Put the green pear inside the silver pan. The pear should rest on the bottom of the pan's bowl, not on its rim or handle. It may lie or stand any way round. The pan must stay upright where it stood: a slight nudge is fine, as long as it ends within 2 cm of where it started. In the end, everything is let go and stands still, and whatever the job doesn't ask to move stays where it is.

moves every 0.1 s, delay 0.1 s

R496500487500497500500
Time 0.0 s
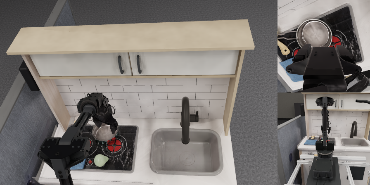C547 R450703397499600506412497547056

R489497474501493500500
R487498466502492500500
R488496469503493500500
R488496475502493500500
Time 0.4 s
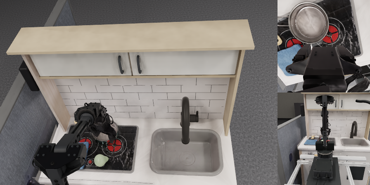C547 R448705387499600504410497543056

R489498480502493500500
R490499483502494500500
R491499485502495500500
R492498488502495500500
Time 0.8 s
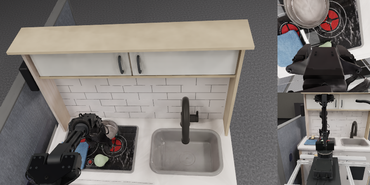C547 R445706379499600505408497538056

R493498491502495500500
R494500493502495500500
R494501494501494500500
R495501494501495500500
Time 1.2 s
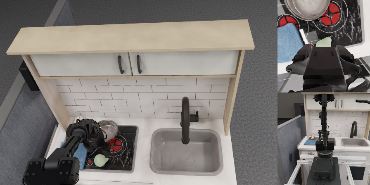C547 R444707375500600506406498533056

R494501495502495500500
R495501495501495500500
R495499497501496500500
R496498499
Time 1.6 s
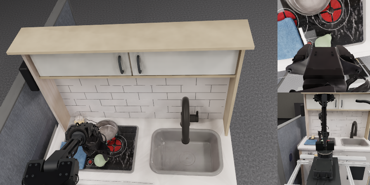C547 R444708373500600506405498531056

R496497500
R496497500
R496497500
R496497500
R497498500
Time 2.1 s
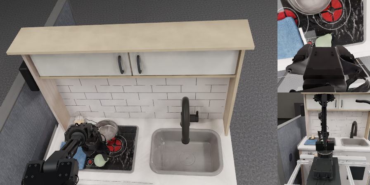C547 R443708373500600506404498530056

R498499500
hold
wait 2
R502508500
R503517500
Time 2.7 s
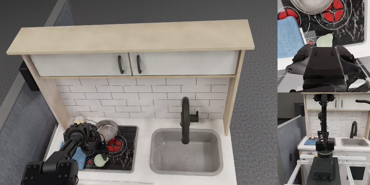C547 R443708374500600508404498528056

R503521499
R503522499
R502519500
R502518499
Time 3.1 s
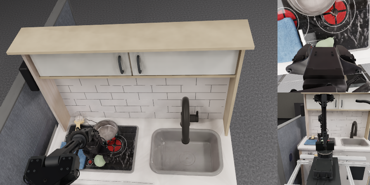C547 R443714374500600509404498527056

R502513499
R502509498
R502504499499501500460
R501502499499501500460
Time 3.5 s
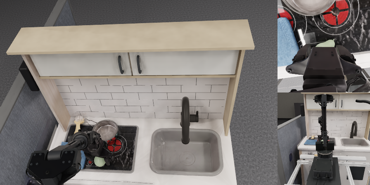C547 R443718374500600509404498526042

R502502499499501500460
R502502499499501500462
R502502499500501500463
R501501499500501500463
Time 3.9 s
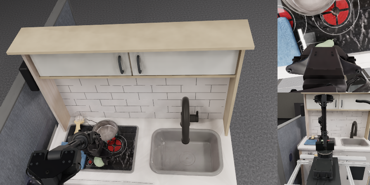C547 R443718374500600509404498526039

R501491501
R500481503
R500475505
R501472507
R501474508
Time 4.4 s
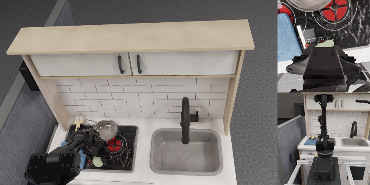C547 R443714373500600504404499526039

R501476510
R501485507
R502492504
R502495502
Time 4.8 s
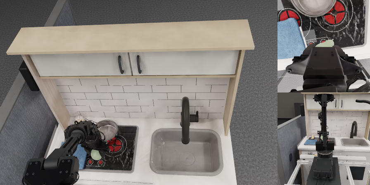C547 R443708375500600505404498526039

R502496502
R501496502
R501496502
R501497502
R501498502
R500498501
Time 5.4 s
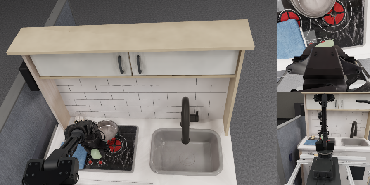C547 R443707375500600506404498527039

hold
hold
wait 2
R501503509
R502505519
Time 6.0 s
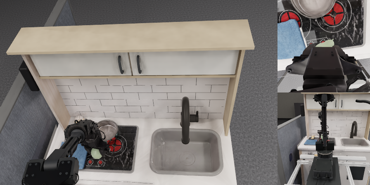C547 R443706376500600507404498527039

R502504528
R502505531
R502506534
R502508534
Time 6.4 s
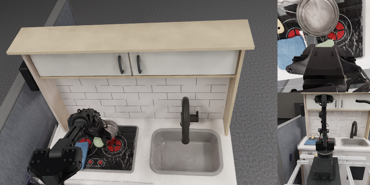C547 R444706390500600509404498527039

R503513530
R502515525
R501513515
R501514510
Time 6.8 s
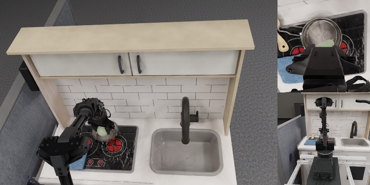C547 R445709399500600509404498528039

R501514509
R501514508
R501511505
R500509503
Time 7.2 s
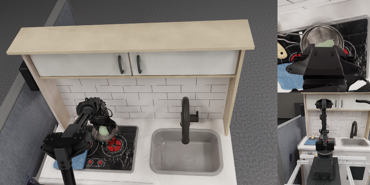C547 R446713402500600507404499527039

R500509501
R501510499
R500510497
R500510497
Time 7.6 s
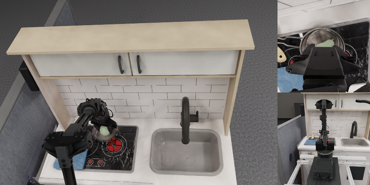C547 R446715404500600509404498527039

R500509498
R500508498
R500506498
R500505498
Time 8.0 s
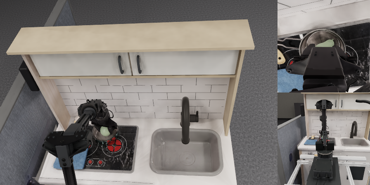C547 R446716404501600509404498527039

R500504498
R500504498
R500503498
hold
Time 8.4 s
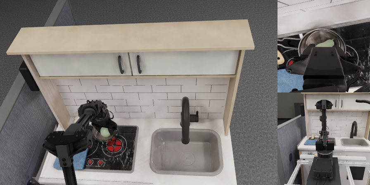C547 R446717403501600508404498527039

hold
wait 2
R500501500499500500514
R500500500500500500511
R500491501500500500508
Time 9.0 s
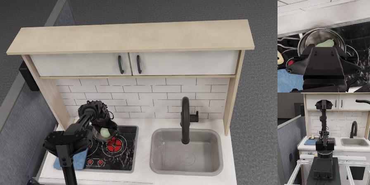C547 R446717403501600508404498527044

R500483503
R500473503
R500467503
R500462499502500500508
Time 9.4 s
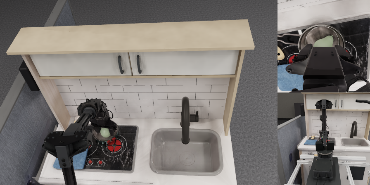C547 R446714402500600504404499527049

R501461495502500500508
R500474498
R500486502
R500494501
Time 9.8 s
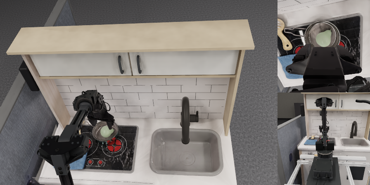C547 R446703401500600506404498527056

R500496501
R500497501
R500497501
R500498501
R500498501
hold
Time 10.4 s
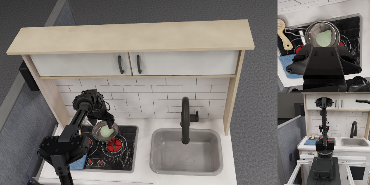C547 R446702401500600506404498527056

hold
hold
hold
hold
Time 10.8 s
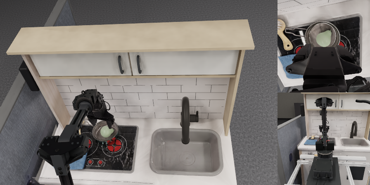C547 R446702401500600506404498527056

hold
hold
hold
hold
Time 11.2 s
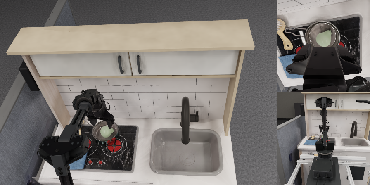C547 R446702401500600506404498527056

hold
hold
hold
hold
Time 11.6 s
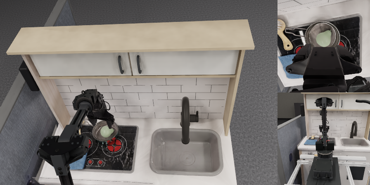C547 R446702401500600506404498527056

done
